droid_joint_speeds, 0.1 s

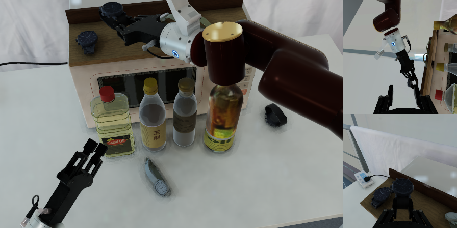R joints 86 16 -79 -66 89 21 -16, 716 80 345, 77 55 -31, 56 -82 -6, 21. L joints -39 68 77 -100 35 -4 58, 467 161 279, 62 -65 44, 36 -27 -89, 40. Camera 110 90 833, 59 -11 -80, -18 -98 0

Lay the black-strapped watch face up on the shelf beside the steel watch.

[0.04, -0.09, -0.06, 0.16, -0.11, -0.03, 0.04, 1.00, 0.00, 0.00, 0.00, 0.00, 0.00, 0.00, 0.00, 0.44]
